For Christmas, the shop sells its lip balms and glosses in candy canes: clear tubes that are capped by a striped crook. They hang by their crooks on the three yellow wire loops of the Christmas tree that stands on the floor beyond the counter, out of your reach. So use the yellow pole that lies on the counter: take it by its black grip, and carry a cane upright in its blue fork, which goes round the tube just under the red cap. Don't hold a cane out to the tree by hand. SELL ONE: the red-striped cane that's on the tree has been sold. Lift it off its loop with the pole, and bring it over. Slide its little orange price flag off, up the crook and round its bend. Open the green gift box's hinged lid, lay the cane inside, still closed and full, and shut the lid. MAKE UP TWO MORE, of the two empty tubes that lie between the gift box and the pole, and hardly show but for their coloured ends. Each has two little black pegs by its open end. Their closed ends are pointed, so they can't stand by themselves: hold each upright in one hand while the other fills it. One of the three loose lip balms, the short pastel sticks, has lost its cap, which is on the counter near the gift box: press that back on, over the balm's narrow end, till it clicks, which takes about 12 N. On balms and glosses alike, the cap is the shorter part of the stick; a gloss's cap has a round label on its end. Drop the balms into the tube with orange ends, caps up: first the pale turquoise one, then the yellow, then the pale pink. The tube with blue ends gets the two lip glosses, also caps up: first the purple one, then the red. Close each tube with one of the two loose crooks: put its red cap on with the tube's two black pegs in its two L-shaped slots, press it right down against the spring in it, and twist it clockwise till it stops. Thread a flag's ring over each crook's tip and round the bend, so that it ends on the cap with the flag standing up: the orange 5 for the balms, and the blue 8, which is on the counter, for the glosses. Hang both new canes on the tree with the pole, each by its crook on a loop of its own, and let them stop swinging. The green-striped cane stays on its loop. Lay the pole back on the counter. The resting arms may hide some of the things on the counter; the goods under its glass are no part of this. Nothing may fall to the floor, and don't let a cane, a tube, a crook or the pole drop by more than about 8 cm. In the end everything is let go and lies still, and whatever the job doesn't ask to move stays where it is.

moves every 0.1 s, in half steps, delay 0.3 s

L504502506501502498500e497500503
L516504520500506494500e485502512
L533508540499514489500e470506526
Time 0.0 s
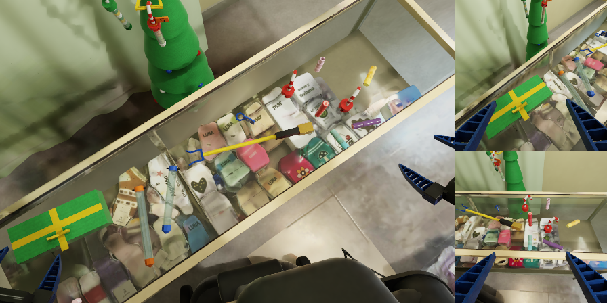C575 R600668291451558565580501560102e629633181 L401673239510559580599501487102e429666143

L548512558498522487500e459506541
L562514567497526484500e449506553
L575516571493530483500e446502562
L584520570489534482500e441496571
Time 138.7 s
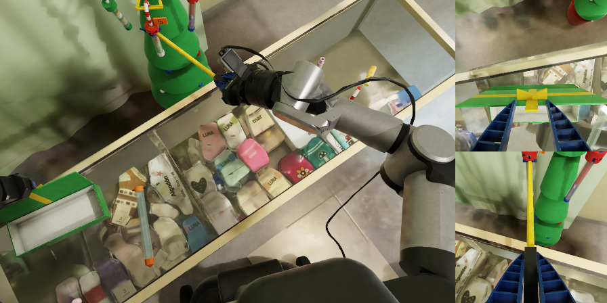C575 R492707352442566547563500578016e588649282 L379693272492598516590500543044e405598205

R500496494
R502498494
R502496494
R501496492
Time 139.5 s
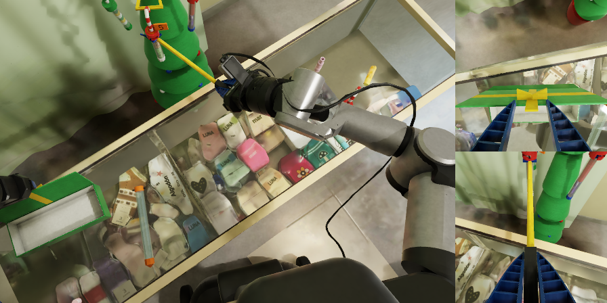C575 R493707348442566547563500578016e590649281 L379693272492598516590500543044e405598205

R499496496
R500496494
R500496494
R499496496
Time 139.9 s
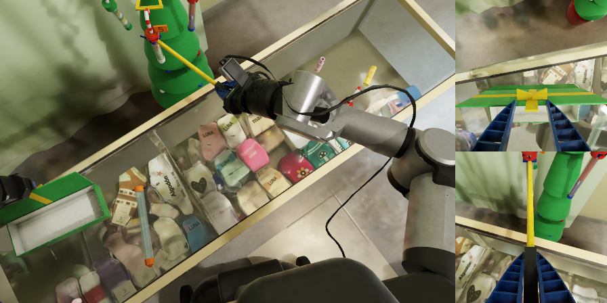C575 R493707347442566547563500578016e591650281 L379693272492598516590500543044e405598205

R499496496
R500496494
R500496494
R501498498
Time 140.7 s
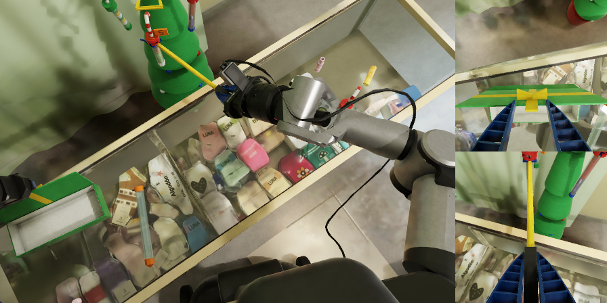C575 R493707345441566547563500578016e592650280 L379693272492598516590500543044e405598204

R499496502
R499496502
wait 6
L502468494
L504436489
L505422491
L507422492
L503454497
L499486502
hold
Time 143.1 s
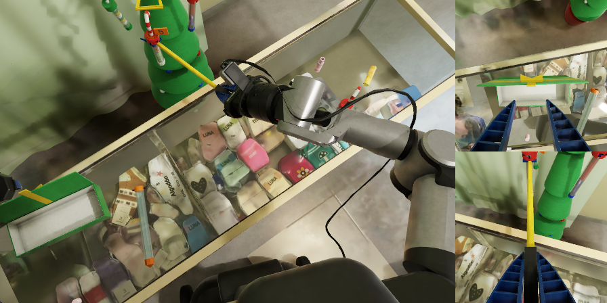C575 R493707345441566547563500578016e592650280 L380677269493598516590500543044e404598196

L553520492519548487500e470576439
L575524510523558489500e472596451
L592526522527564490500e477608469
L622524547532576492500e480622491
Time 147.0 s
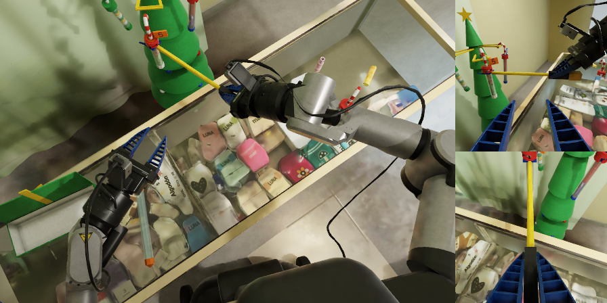C575 R496703342437565542556501583016e598646279 L456689308549507587587500451044e426687181

R523478489501486498490
R521478488500484500490
R522476490502486501490
R526480492500488500490
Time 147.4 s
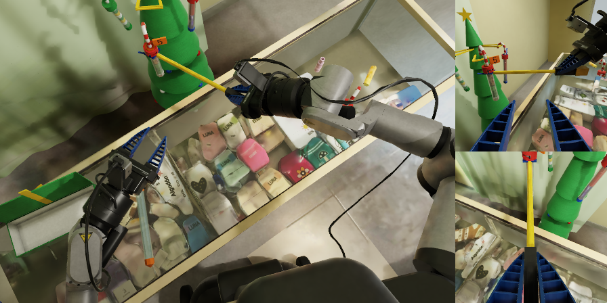C575 R501699339433566534546501589016e603642278 L456689308549507587587500451044e426687181

R525482487498486499490
R523480487500486500490
R525480489500486500490
R525480489500486500490
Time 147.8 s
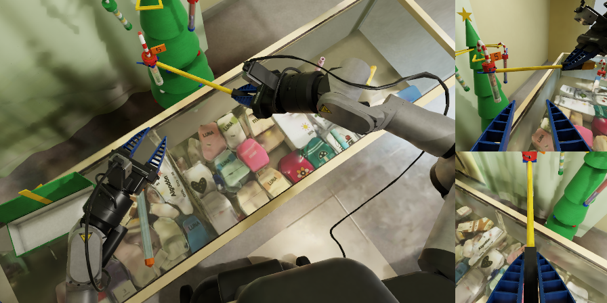C575 R505695336429565527535500594016e607639277 L456689308549507587587500451044e426687181

R525480489500486500490
R525480487498486499490
R525480487498488499490
R523480489500488500490
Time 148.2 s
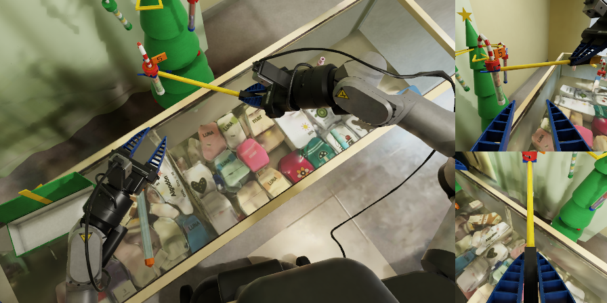C575 R510690333427565519524500597016e610638275 L456689308549507587587500451044e426687181

R523482487499486502490
R523484487497484501490
R520488492498488499490
R515490494500492500490
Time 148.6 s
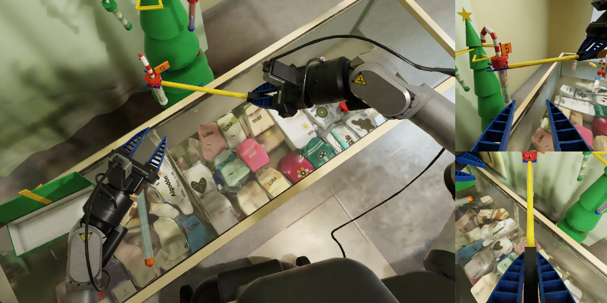C575 R514686329425565511514500599016e611637274 L456689308549507587587500451044e426687181

R509490490499492502490
R511494493500494500490
R511498493500494500490
R509498492497494501490
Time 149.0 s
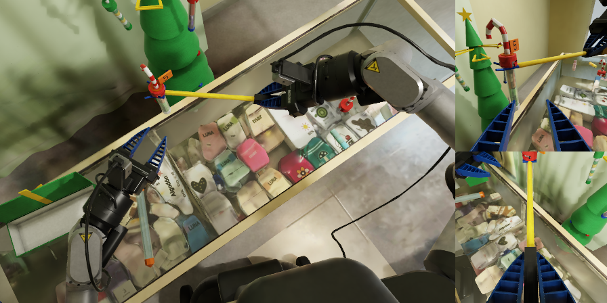C575 R518684328424565505506500600016e612636274 L456689308549507587587500451044e426687181

R508498494497494501490
R506498494
R506498494498496499490
R506500494
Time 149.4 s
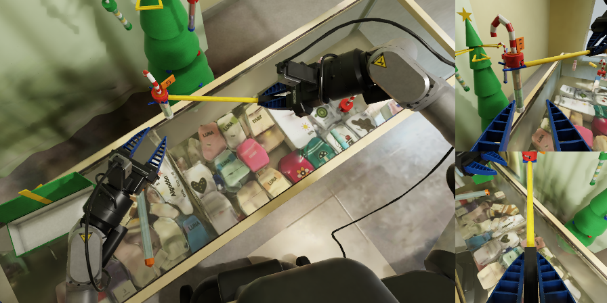C575 R520684327424565501502500600016e612636273 L456689308549507587587500451044e426687181

R503498497499496502490
R502498494499494502490
R504500493
R504498493500496500490
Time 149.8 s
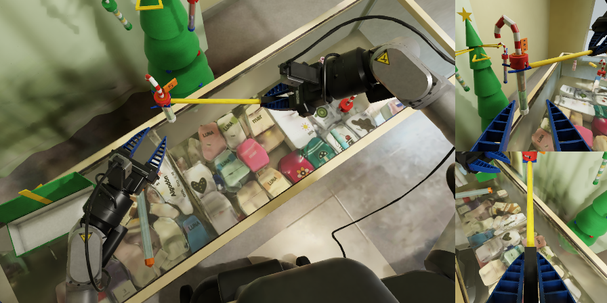C575 R521683326424565500499500600016e612636273 L456689308549507587587500451044e426687181

R506498494500494500490
R504500495
R502498494497496501490
R503498492
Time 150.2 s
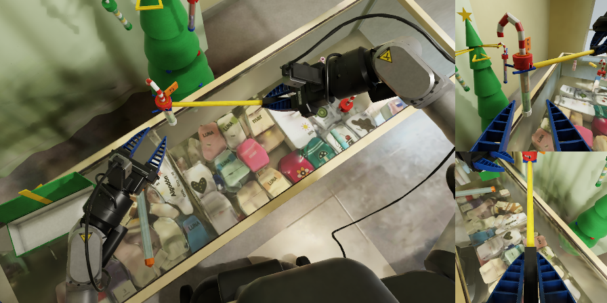C575 R523684325425566497496500600016e612636273 L456689308549507587587500451044e426687181

R504498495499496502490
R504498493499494502490
R504500495
hold
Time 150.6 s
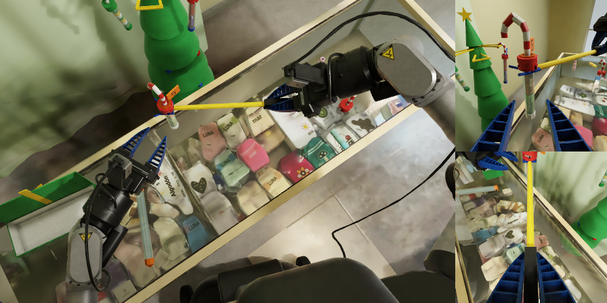C575 R523683325424565496494500600016e612637273 L456689308549507587587500451044e426687181

R497498497
R497498495
R497498495
R499498497
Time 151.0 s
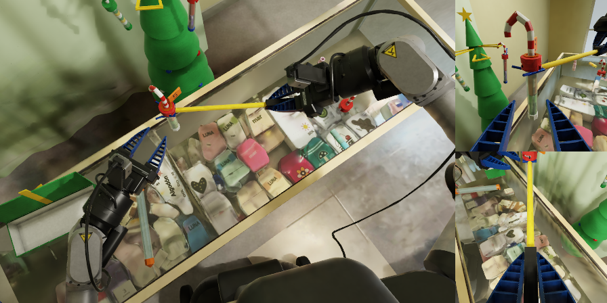C575 R524684324425565494493500600016e612637273 L456689308549507587587500451044e426687181

hold
hold
R497498495
R497498495
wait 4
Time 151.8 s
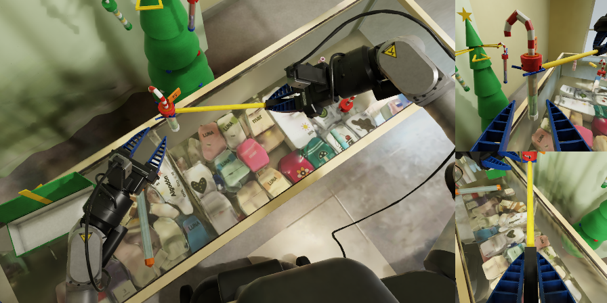C575 R524683324424565494492500600016e612637273 L456689308549507587587500451044e426687184

hold
hold
L513504525e503506524
L543510575e508512572
L554508585e510510585
L534498545e506504546
L507500511
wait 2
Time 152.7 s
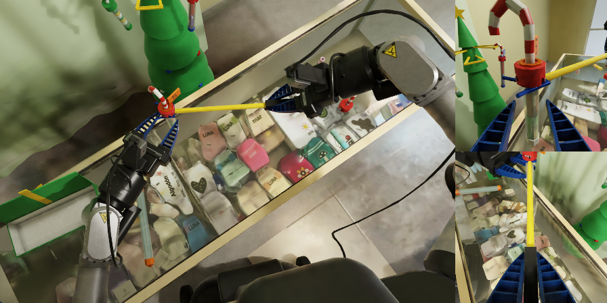C575 R524683324424565494492500600016e612637273 L464690321549507587587500451044e427689193

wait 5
L500500500500500500460
L500500500500500500460
L500500500500500500471
L500500500500500500478
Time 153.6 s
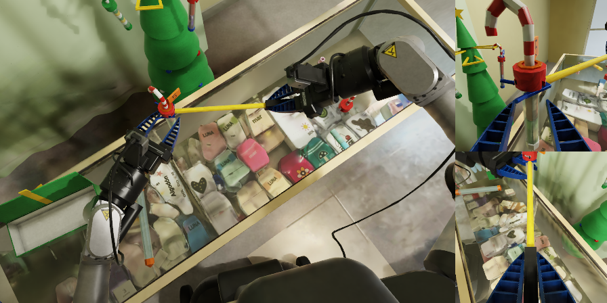C575 R524683324424565494492500600016e612637273 L463690321549507587587500451030e427689194

L500500500500500500478
L500500500500500500478
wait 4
R534510505e511500493
R597522511e531498477
R616526511e535498471
R567518507e520498484
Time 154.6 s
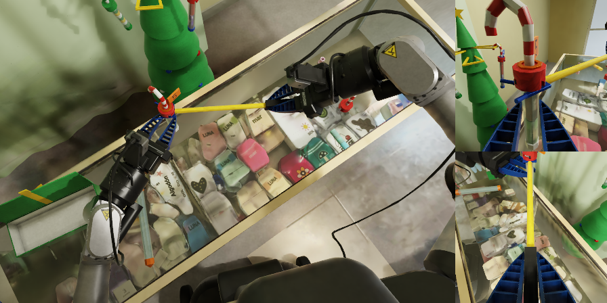C575 R525684324424564494491500600016e613637272 L463690321549507587587500451023e427689194

R516506501
hold
hold
hold
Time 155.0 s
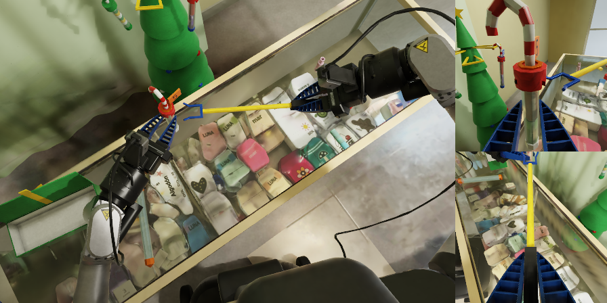C575 R540687325424565494492500600016e617637269 L463690321549507587587500451023e427689194

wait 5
R500516500499504496490e501506498
R497560495497510491490e506522489
R489606484496518488490e511544478
R481636468496524488490e516562465
R473630455498526493490e520568454
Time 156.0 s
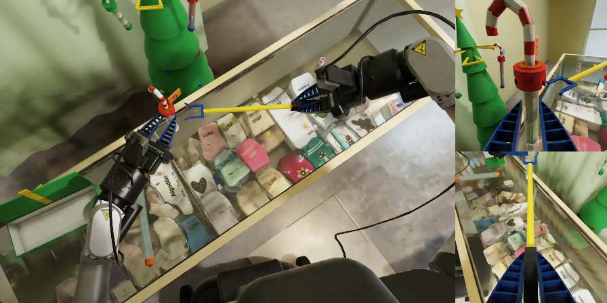C575 R540692326426568497496501600016e618639268 L463690321549507587587500451023e427689194

R464606448501526503490e520566446
R459572446503522509490e519558443
R463540454503518511490e514544450
R474514470503510511490e509526467
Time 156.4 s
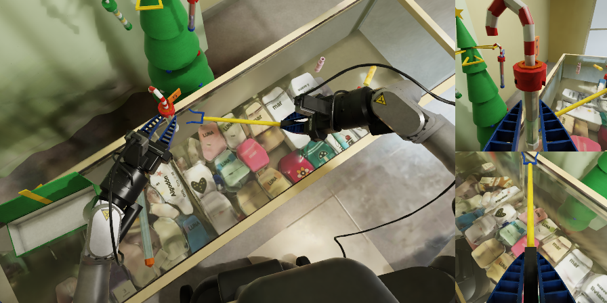C575 R536718320431572511517500599016e621650260 L463690321549507587587500451023e427689194

R487502487502504507490e502510486
hold
hold
hold
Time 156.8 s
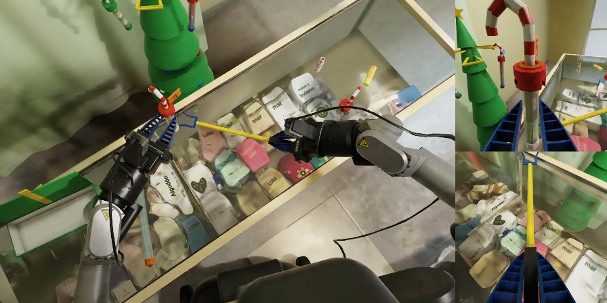C575 R531724313428567518525500597016e623657253 L463690321549507587587500451023e427689194

hold
R499502502
R499504502
R501506503
R499508502
R500508500
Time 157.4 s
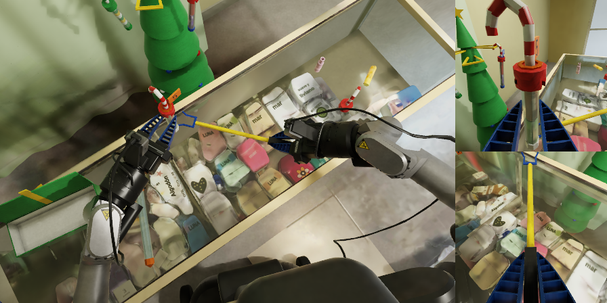C575 R530724313428567519525500597016e623657253 L463690321549507587587500451023e427689194

R501508498
R501510498
R501510498
R501510498
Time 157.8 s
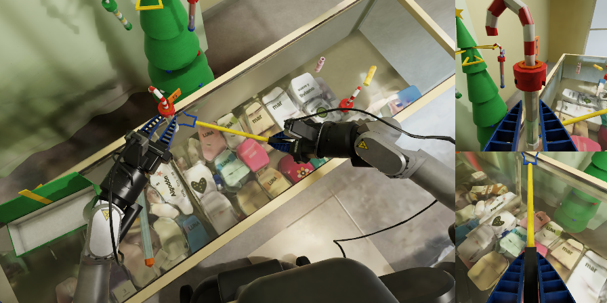C575 R530725314428567519525500597016e623658252 L463690321549507587587500451023e427689194

R500510500
R500510500
R501510498
R500500500
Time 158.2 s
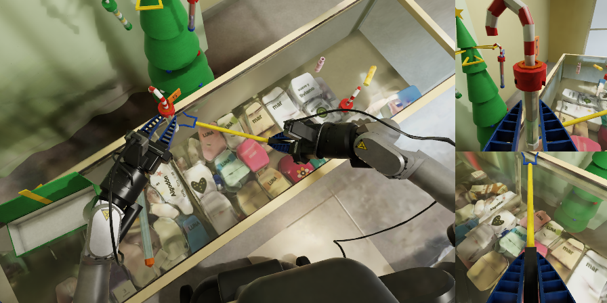C575 R530726314428566519525500597016e623659252 L463690321549507587587500451023e427689194

R500500500500500500490
hold
hold
hold
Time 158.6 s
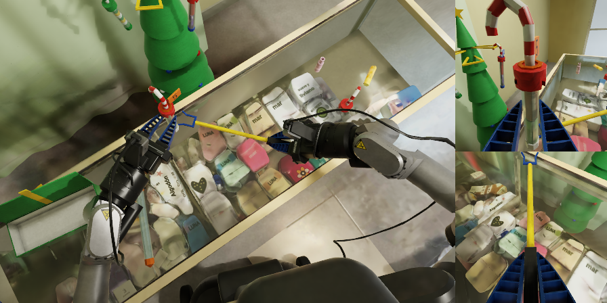C575 R530726314428566519526500597016e622659252 L463690321549507587587500451023e427689194

hold
R501502498500500500530
R501502498500500500530
R500502500500500500523
R500500500500500500505
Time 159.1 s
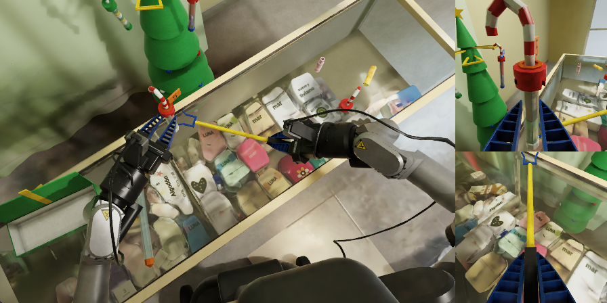C575 R530726314428566520526499597022e622659252 L463690321549507587587500451023e427689194

hold
hold
hold
hold
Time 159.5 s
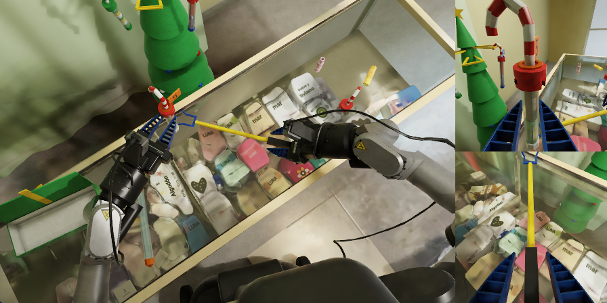C575 R530726314427566520526499597044e622659252 L463690321549507587587500451023e427688195

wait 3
L518496497500506500490e501500504
L561486487499522497490e496496518
L613472470499542497490e491490535
L647458445498560499490e486484548
L655448419500570500490e486480556
L642446402504570499490e486476556
L614452397504564501490e487476551
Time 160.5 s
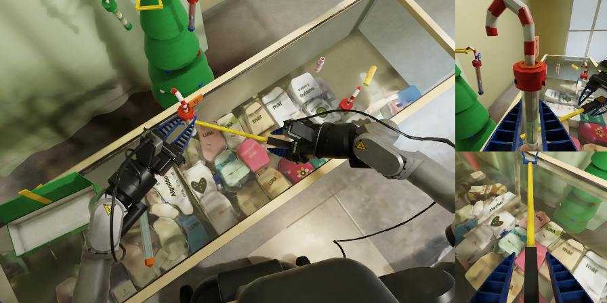C575 R530726314427566520526499597044e622659252 L484686314572508569570497428023e426687200

L581462409503552503490e491478541
L545474441504532501490e494486525
L516490476502514501490e497494509
L504498493
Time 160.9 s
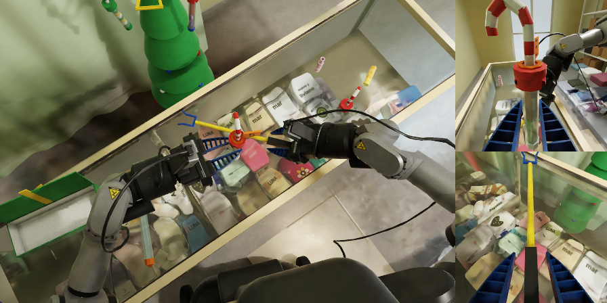C575 R530726314427566520526499597044e622659252 L508676294595507530531499405023e423683209

hold
hold
hold
R523478493
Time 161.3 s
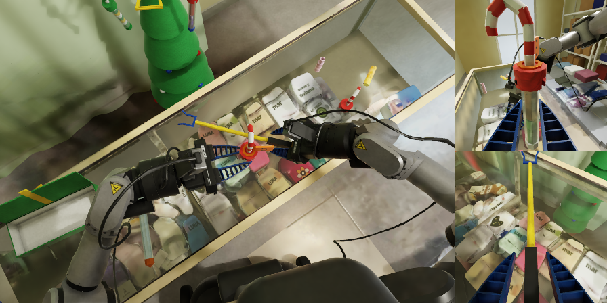C575 R530726314427566520526499597044e624658251 L510675291597507525525500403023e423682212

R546458488
R559452488
R560452484
R537472491
R513494498
hold
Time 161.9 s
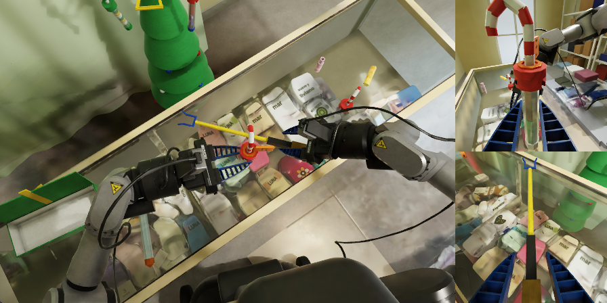C575 R540716311427566520526500597044e629651248 L510675291597507525525500403023e423682212

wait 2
R497488495499496502500e500500500
R492452480496486507500e503498499
R484404465495476515500e504496495
R484366453499466523500e504494493
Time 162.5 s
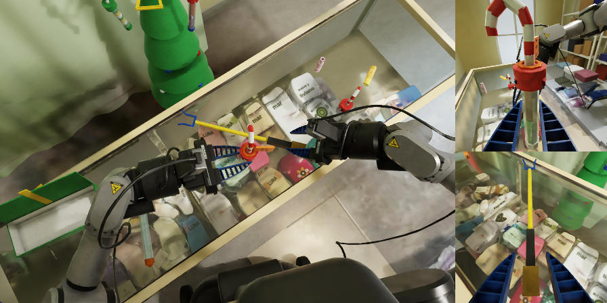C575 R542715310427566519525500597044e631648246 L510675291597507525525500403023e423682212

R488352439503462528500e507492492
R498368442506466525500e505494491
R505416460506476515500e504496495
R502464486504490508500e501500498
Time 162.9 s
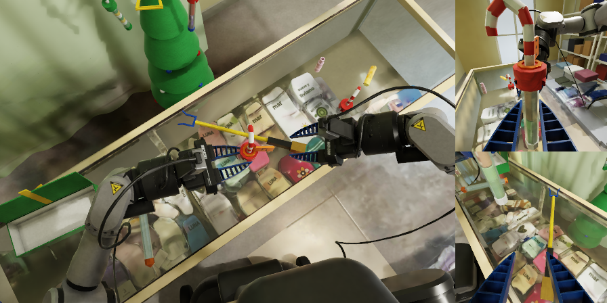C575 R538690299416553498500505600044e632647245 L510675291597507525525500403023e423682212

R501494498
hold
hold
hold
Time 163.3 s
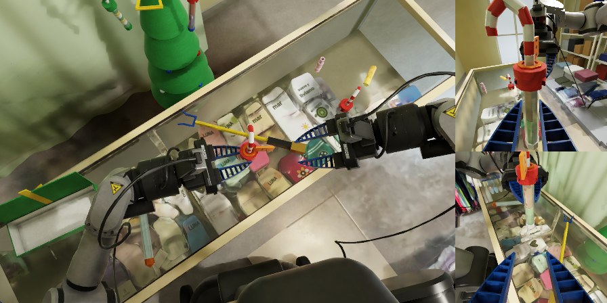C575 R539679294413548490489501599044e633646244 L510675291597507525525500403023e423682212

hold
R484462505501504503500e506480502
R444386503504512512500e513440504
R414336486504514518500e515412505
R428374468502506513500e509426503
R470450477e504466501
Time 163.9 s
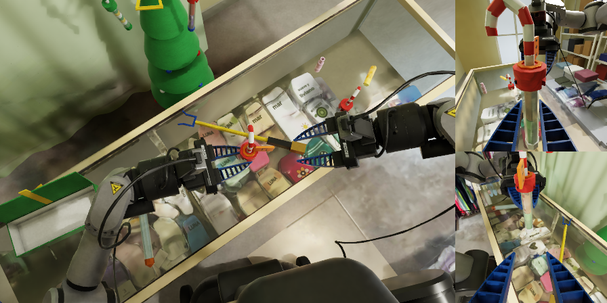C575 R533668295410543495494501600044e633642245 L510675291597507525525500403023e423682212

R494494494
hold
hold
hold
